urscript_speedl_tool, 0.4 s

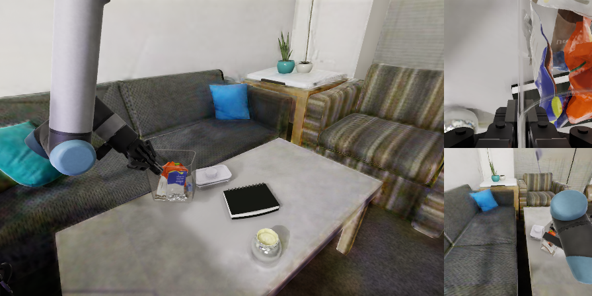R -208 372 562, 61 79 -1, 8 -5 100, 4. Camera 572, -1 48 88, 100 2 0

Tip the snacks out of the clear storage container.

speedl(in_tool([-0.017, -0.048, -0.033, 0.03, 0.14, 0.01]), a=5)
rq_move(255)
